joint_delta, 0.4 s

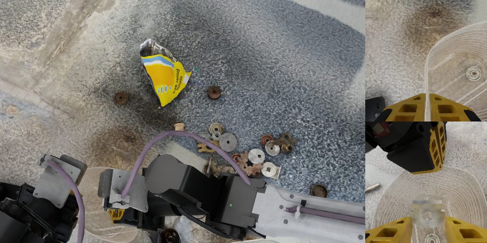R joints 83 105 68 2 -13 -8, 28 115 157, -12 83 -55, 99 14 -2, 29. L joints -110 74 52 -75 -33 -98, 26 206 137, 54 -10 -84, -23 -97 -4, 2. Camera -50 -17 842, 34 7 -94, 19 -98 0

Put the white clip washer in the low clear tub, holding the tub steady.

R502516520518507501471 L500501500495506503498
